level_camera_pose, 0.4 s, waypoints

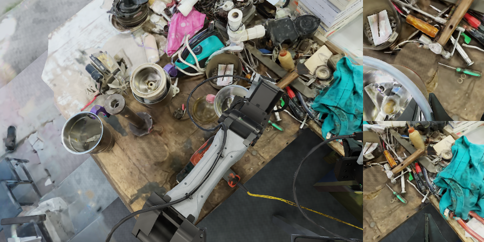R 282 642 104, -5 63 77, 100 0 6, 0. L 81 726 229, 14 85 50, 93 7 -37, 9. Camera 937, -16 95 25, 99 17 0
R571660276495563577600500506000 L520682307514585550593507463009

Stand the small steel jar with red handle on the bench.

R571661276494563578600500507000 L529690309506587548595510470000
